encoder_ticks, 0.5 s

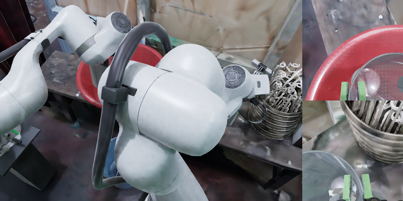R joints -37 -18 27 -165 18 185 0, 466 -549 222, 56 -26 -79, -43 -91 0, 9. L joints 49 -68 -80 -114 -28 90 -91, 350 89 290, 16 60 -78, 97 -22 3, 8. Camera -213 -433 982, 54 24 -81, 40 -92 0
1622,1841,2354,173,2250,4158,2046,9,2603,1271,1138,755,1735,3071,1009,8

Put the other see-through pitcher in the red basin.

1623,1841,2354,174,2251,4157,2046,0,2604,1249,1090,701,1663,3126,983,0
